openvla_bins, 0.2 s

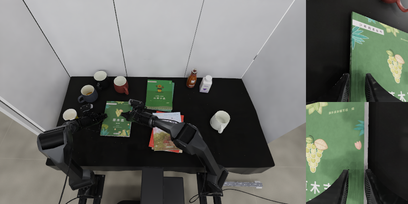R -135 88 1053, -34 8 94, 92 24 32, 19. L -296 84 1057, 41 -15 90, 87 -22 -44, 20. Camera 970, 1 -52 -85

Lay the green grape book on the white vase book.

133 126 130 126 131 130 46 122 126 129 127 123 126 48
